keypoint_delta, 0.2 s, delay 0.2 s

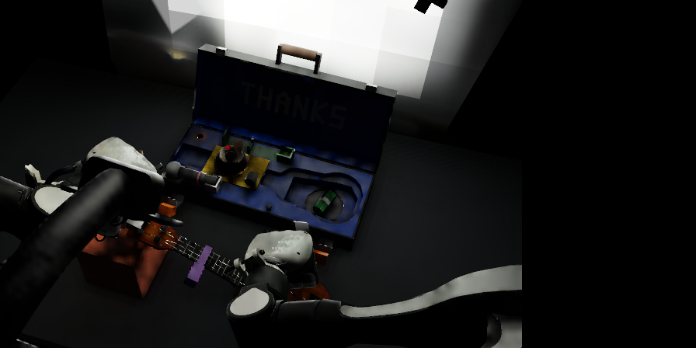R 23 892 488, -41 90 16, 32 -2 95, 81, tips -45 -126 68, -44 -17 76, -30 -74 2, -42 -74 -12, -52 -71 -29. L -217 809 584, -7 100 3, 38 -1 93, 20, tips 12 -92 76, 12 -45 78, 18 -73 14, 36 -72 6, 55 -70 -2. Camera 938, 0 77 64, 100 0 0

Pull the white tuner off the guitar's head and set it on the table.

R499500500506499515495500485 L487495504494500487504500514t500500500
